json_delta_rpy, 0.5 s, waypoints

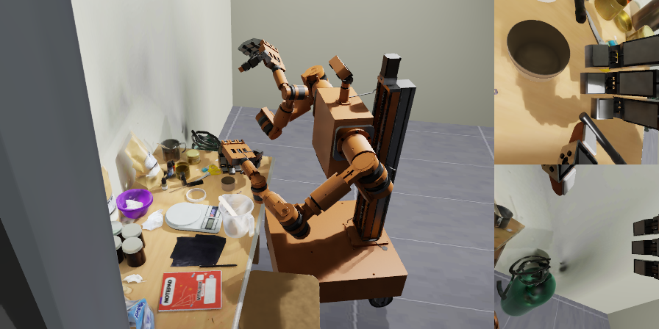R 379 -403 416, 77 -3 -64, 33 87 36, 114, tips -129 -30 147, -227 -163 111, -203 -195 109, -175 -220 96. L 434 -59 26, 1 11 -99, 89 -46 -4, 12, tips -133 68 121, -120 91 113, -84 106 114, -63 131 101. Camera 580 1623 1223, -9 -82 -56, -99 10 0

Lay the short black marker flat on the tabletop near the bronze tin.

{"right": {"position": {"x": 0.0, "y": 0.0, "z": -0.1}, "thumb": {"thumb_x": 0.0, "thumb_y": 0.1, "thumb_z": 0.1}, "index": {"index_x": 0.4, "index_y": 0.2, "index_z": 0.3}, "middle": {"middle_x": 0.4, "middle_y": 0.3, "middle_z": 0.4}, "ring": {"ring_x": 0.6, "ring_y": 0.4, "ring_z": 0.5}}, "left": {"position": {"x": 4.0, "y": 1.4, "z": -9.7}, "rotation": {"roll": 0.2, "pitch": -0.1, "yaw": 0.2}, "grip": 0.09, "thumb": {"thumb_x": 0.1, "thumb_y": -0.2, "thumb_z": 0.2}, "index": {"index_x": 0.2, "index_y": -0.1, "index_z": 0.6}, "ring": {"ring_x": 0.3, "ring_y": -0.3, "ring_z": 0.1}}}
